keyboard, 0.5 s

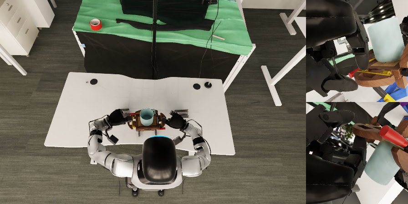R 104 992 450, -42 63 66, -87 -50 -8, 24, tips 3 67 131, 2 100 126, -44 44 62. L -132 989 430, 39 82 43, -87 48 -14, 23, tips 17 -65 130, 16 -93 132, -33 -36 59. Camera 1129, 2 87 50, 100 -2 0

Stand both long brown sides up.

R> s1 z6 L> a1 f1 z7
